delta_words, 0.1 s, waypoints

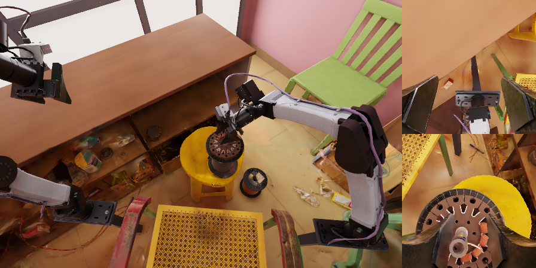R 50 627 384, -82 50 -27, -34 -5 94, 45. L -477 419 408, 5 89 45, 100 -2 -7, 87. Camera 883, -3 84 54, 100 4 0

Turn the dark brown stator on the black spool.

R right 6 down 7 near 9 tipnear 3 tipright 2 close 1
